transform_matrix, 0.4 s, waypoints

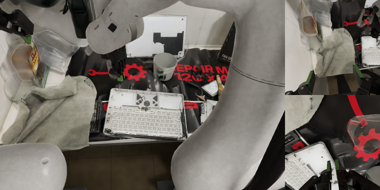R 490 -11 84, -6 -11 -99, 92 -40 -1, 12. L 345 269 371, 43 -1 -90, -2 -100 0, 87. Camera -125 -5 694, 64 -11 -76, -10 -99 6
right matrix: 0.391 0.919 -0.058 0.490 0.912 -0.395 -0.114 -0.011 -0.128 -0.008 -0.992 0.084; gripper: 0.012
left matrix: 0.904 -0.022 0.427 0.345 -0.021 -1.000 -0.007 0.269 0.427 -0.003 -0.904 0.371; gripper: 0.087

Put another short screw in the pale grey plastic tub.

right matrix: -0.005 1.000 0.004 0.450 0.986 0.005 -0.169 -0.024 -0.169 0.003 -0.986 0.040; gripper: 0.013
